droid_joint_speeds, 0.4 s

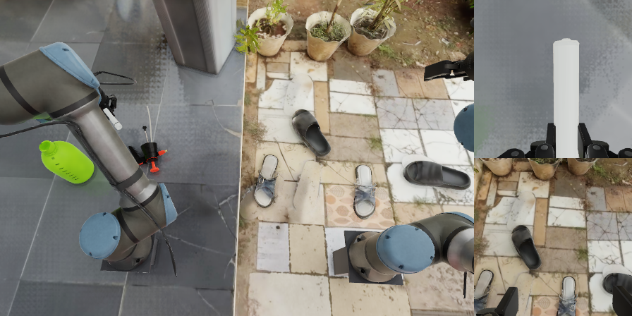R joints -72 -54 -111 -79 82 14, 375 -462 712, 48 -1 -88, 2 -100 2, 87. L joints -55 -127 -103 -41 91 -8, 564 638 217, -1 -1 -100, 68 -73 0, 22. Camera -114 0 1269, 42 5 -91, 5 -100 -3

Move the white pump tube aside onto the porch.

[0.00, 0.00, 0.00, 0.00, 0.00, 0.00, 0.01, 0.00, -0.11, -0.01, 0.12, 0.00, 0.00, 1.00]
